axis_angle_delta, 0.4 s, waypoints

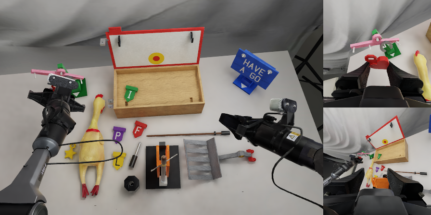R 313 -160 338, 65 60 -46, 17 -70 -69, 56. L 517 338 173, 74 30 -61, -10 -84 -53, 41. Camera 94 30 899, 43 -4 -90, -9 -100 0

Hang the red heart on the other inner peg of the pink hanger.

right position: 0.6 -0.6 0.0; rotation: -0.26 -0.33 -0.91 1.7; gripper: 5.8
left position: 0.1 4.4 0.3; rotation: 0.64 0.32 0.70 11.2; gripper: 0.0
